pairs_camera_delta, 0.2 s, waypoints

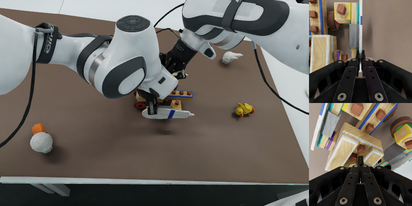R 22 -81 732, -54 66 52, 57 74 -35, 0. L -1 20 694, 12 54 84, 5 84 -54, 6. Camera 714, 16 -52 -84

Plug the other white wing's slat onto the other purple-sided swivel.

L: position x=+0 y=-4 z=+3 rotation rx=+1.1 ry=+0.1 rz=+0.0 grip=-6
